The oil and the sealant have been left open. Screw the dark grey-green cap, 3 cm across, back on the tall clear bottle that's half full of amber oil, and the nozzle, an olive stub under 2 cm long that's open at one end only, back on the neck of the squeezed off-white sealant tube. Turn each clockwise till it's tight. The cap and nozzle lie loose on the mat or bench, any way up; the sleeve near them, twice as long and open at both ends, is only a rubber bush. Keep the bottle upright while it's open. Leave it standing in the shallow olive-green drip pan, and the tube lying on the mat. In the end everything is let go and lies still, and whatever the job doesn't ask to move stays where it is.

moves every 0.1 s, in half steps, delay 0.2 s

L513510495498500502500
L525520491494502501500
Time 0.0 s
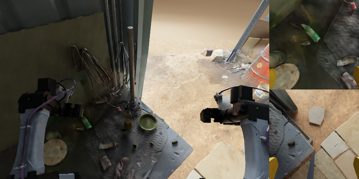C547 R599643337502589546600501495093 L423643345504589545600498495093

L556542480489504504491
L578554471487506505491
L597564460486508507489
L598564459490506508494
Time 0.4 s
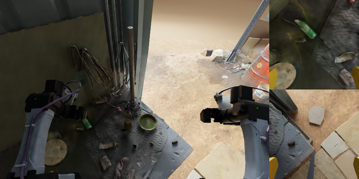C547 R599643337502589546600501495093 L429649343506592538599498490087

L597564460492504508488
L599564463494504507491
L599564469495502505486
L601564472495500505491
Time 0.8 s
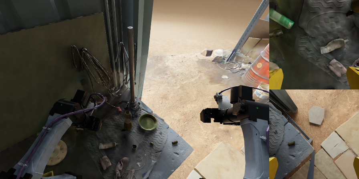C547 R599643337502589546600501495093 L448662335506596526597500477073

L603568478495498505487
L607578481490496506491
L608582485488490506492
L609582488489484504500
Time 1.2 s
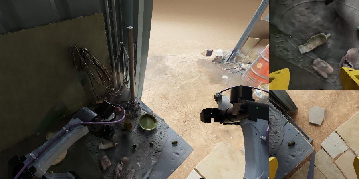C547 R599643337502589546600501495093 L467673329505598520595501468056

L610582492487478503500
L613582497485472501500
L616576506482466500500
L619568510480462496500
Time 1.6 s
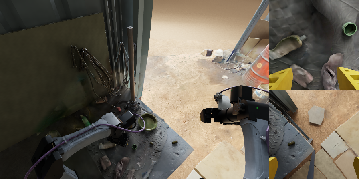C547 R599643337502589546600501495093 L484688325500599511595503469051

L596548510483466494500
L569534503485470495500
L538512496489480495500
L522500495493486496500
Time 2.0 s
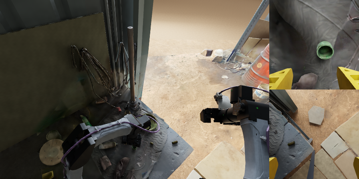C547 R599643337502589546600501495093 L501701328498600503599502483051

L510496490494492499500
L508496492496496501500
L508496492
L508496494
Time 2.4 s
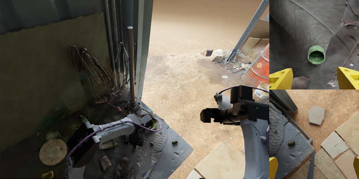C547 R599643337502589546600501495093 L503702328500600501599500489051

L502498492
L496502491495498503500
L492502492495498505500
L492502492
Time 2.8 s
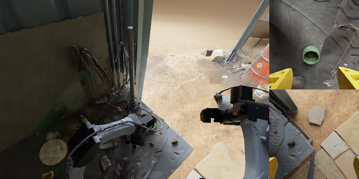C547 R599643337502589546600501495093 L505701329501600501599499490051

L493502494
L497500497
hold
hold
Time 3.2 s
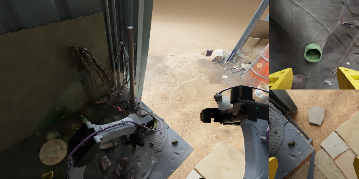C547 R599643337502589546600501495093 L504701328500600499600500491051

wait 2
L502506502500508500500
L500512502500514500500
L500528502500528498500
L502542502500542498500
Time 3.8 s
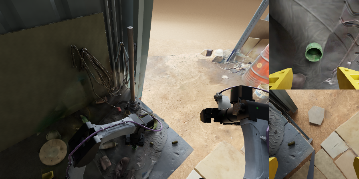C547 R599643337502589546600501495093 L504702327499600499600501490051

L501554504500540498500
L501562504500534498500
L501552504503522497500
L503540505503516497500
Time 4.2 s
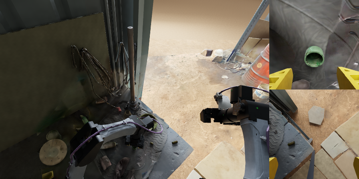C547 R599643337502589546600501495093 L504706327498600498597502477051

L505524507503510495500
L503518507503508497500
L501516504503506497500
L498514502502506498500
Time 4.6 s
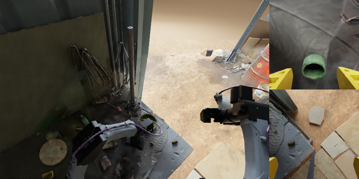C547 R599643337502589546600501495093 L504710327498600498596501472051

L498514502502506498500
L496514501
L498510502
L500506502
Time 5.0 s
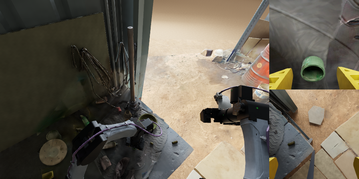C547 R599643337502589546600501495093 L504711327499600498595501470051

L502502502
hold
hold
hold
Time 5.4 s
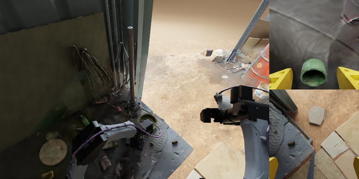C547 R599643337502589546600501495093 L504712327499600499595500469051

hold
hold
L498498500500498500460
L498498500500500500460
L500498500500500500469
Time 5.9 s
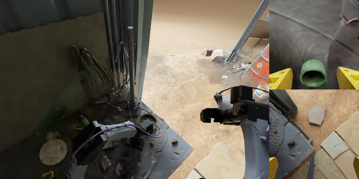C547 R599643337502589546600501495093 L504712327499600499595500468041

L500496500500498500473
L500496502500498500473
L500496500500500500473
hold
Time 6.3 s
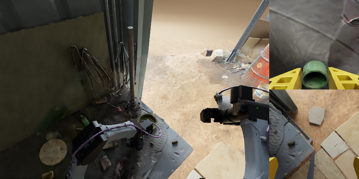C547 R599643337502589546600501495093 L504713327499600499595500468027

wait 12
L502498502
L503498503
L503498503
L503498503
hold
hold
hold
hold
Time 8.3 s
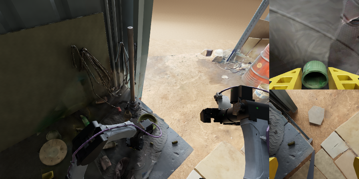C547 R599643337502589546600501495093 L504712327499600499595500468027

R484504500505492503500 L500492500
R469506503509482504500 L500484500
R429512504522460511491 L500466500503496495490
R389508510537438517491 L500452498505494487490
R356504512550418522486 L505438497516486465490
R341496521558406525491 L509432498525478444490
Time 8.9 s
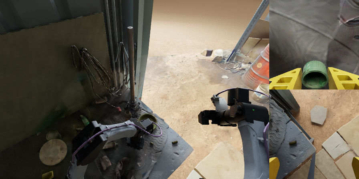C547 R595647337496588546600503502087 L504710328500600499595500468027

R338490529564400527487 L512434503527468424490
R337486533566398527491 L526432520531462407490
R335482530570398528486 L536422541530460394490
R336474526573396531490 L540408550532462386490
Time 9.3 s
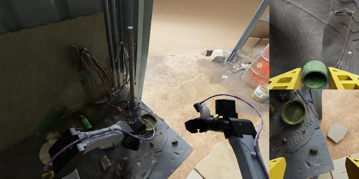C547 R573654338464576554589510544070 L501700324522597510595481475027

R337470523574396533486 L544386561531468380490
R340468519576396536491 L543370565532476376490
R341476515574398537495 L538354566532488378490
R344480508573398539500 L533344561535500381490
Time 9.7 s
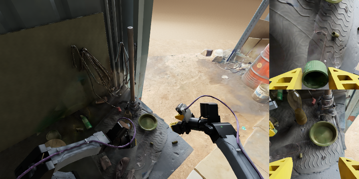C547 R551657342430555546557504582053 L500692328559575529580442489027

R350478501575400542500 L531338554539516390490
R358478494576402544500 L527334543544528397490
R384474488566416542500 L526348530547544410490
R407464487561428540500 L524364514548556423490
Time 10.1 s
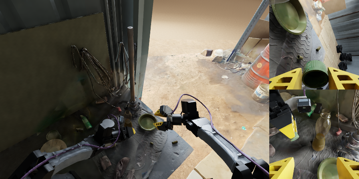C547 R527661346408534518514486598050 L502678338584535540544411486027

R443448487548450531500 L519386496546556441490
R468448487537466525500 L516390485546552453490
R487458485523478515500 L510404476542538467490
R491470488514484511500 L501432476532524478490
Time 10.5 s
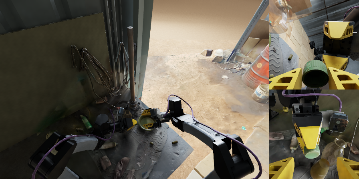C547 R514662346402519495489466593050 L505668345597503525510405472027

R492476490510488509500 L497460479522514486490
R492480490506490508500 L494474488516508491490
R494484492505492505500 L495478495514504491490
R495490495503494505500 L495480497512502492490
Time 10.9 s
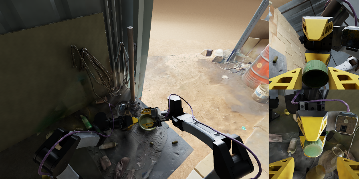C547 R513660346402516492486459590050 L506660343599492513498408461027

R498496498 L496484499512500492490
L496488499510500494490
R500506500 L498490500507500495490
R500506500 L498494500
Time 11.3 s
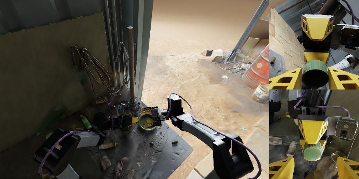C547 R512657345401513489484456588050 L506658343599489511495409458027

R500506500
R500506500
R500506500
R500506500 L500504502
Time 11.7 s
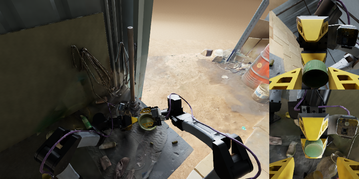C547 R512657345401513489484455588050 L505657342599487511493411456027

R500506500 L500504502
R502506500 L500504502
R502506500
R500504500
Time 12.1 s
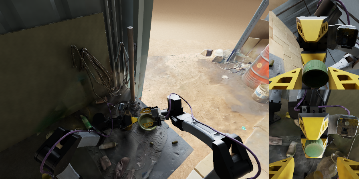C547 R512657345401513489484456588050 L505657343599487511493411455027

R502504500
R502504500
R502504500
R500504500
R500504500
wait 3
R496502499
R492500498
R482500496
R474498496
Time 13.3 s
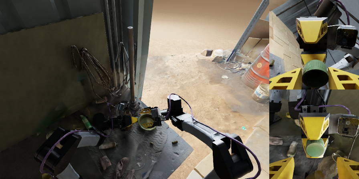C547 R512658345402513488484457589050 L505657343599487511493411456027

R472498498502504498500
R473498502502506498500
R478498505504506501500
R484498509504506501500
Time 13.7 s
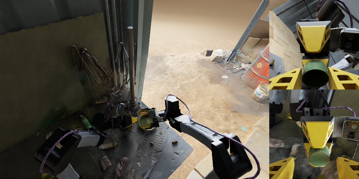C547 R508658343402514487483458589050 L505657343599488511494410456027

R491498510504504501500
R496496509
R496494507506504501500
R496492507506504501500
